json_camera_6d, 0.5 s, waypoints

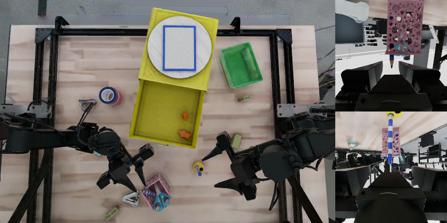R 130 177 538, -82 42 38, 43 90 -8, 78. L -88 230 568, 54 84 10, 84 -54 7, 30. Camera 699, 2 -8 -100
{"right": {"position": [0.130, 0.177, 0.538], "rotation": [0.380, -0.095, 0.920, 0.427, 0.900, -0.083], "gripper": 0.078}, "left": {"position": [-0.088, 0.230, 0.568], "rotation": [-0.110, -0.044, 0.993, 0.837, -0.543, 0.069], "gripper": 0.030}}

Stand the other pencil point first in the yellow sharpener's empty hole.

{"right": {"position": [0.131, 0.177, 0.539], "rotation": [0.375, -0.082, 0.923, 0.423, 0.901, -0.092], "gripper": 0.079}, "left": {"position": [-0.075, 0.248, 0.569], "rotation": [-0.104, -0.055, 0.993, 0.831, -0.553, 0.057], "gripper": 0.026}}
